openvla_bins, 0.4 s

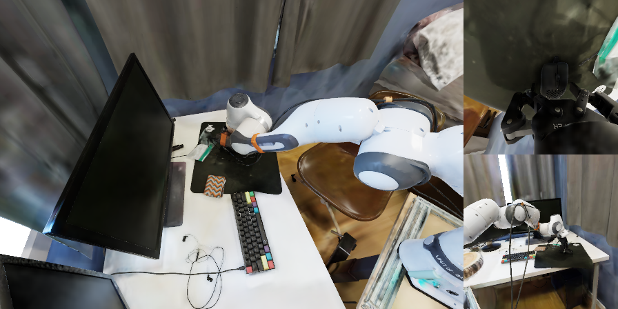R 18 -57 959, -2 38 92, -91 -38 14, 83. Camera 746, 0 -61 -79

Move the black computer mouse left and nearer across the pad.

128 128 128 127 128 129 121
